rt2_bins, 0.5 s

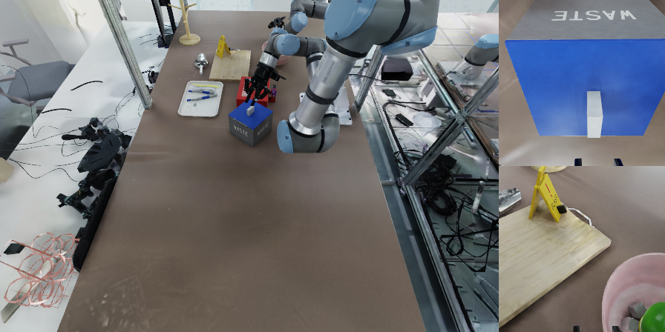R 300 -360 144, 43 -47 -77, -70 -71 4, 33. L 406 184 205, 41 53 -74, -79 61 0, 30. Camera 377 1125 1005, 2 -58 -81, -100 -3 0

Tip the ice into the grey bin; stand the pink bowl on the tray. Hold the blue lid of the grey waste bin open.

0 128 126 129 127 129 128 160 128 128 128 128 128 128 168
